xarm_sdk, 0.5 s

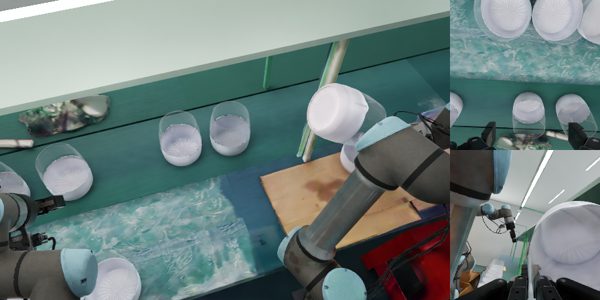R 333 -512 371, 12 97 21, 96 -16 23, 7. L 379 371 432, 47 1 -88, -3 100 0, 88. Camera -124 72 1239, 53 -18 -82, -33 -95 0
right.set_servo_cartesian([332.9, -511.8, 371.5, 47.7, -72.0, -145.9])
right.set_gripper_position(72)
left.set_servo_cartesian([379.5, 371.5, 431.9, 180.0, 28.1, -178.4])
left.set_gripper_position(850)

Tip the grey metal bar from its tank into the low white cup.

right.set_servo_cartesian([373.3, -296.1, 348.7, 108.1, -70.0, -186.9])
right.set_gripper_position(0)
